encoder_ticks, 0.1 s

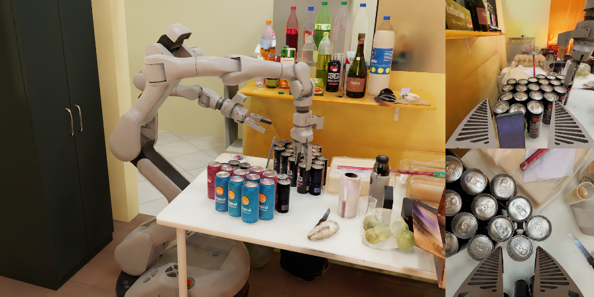R joints 47 17 -122 -27 94 -75 30, 571 47 138, 4 6 -100, 73 -69 -1, 66. L joints 127 -4 -9 -164 -4 18 -6, 348 268 218, 93 2 -36, 1 -100 -2, 119. Base. Camera 859 -1687 837, -33 88 -34, 94 35 0
2580,2240,657,1742,3113,1194,2391,66,3498,2002,1947,179,1999,2249,1980,119,0,0,2048

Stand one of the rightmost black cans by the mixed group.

2554,2252,704,1772,3017,1193,2421,66,3498,2002,1947,179,1999,2249,1980,119,0,0,2048
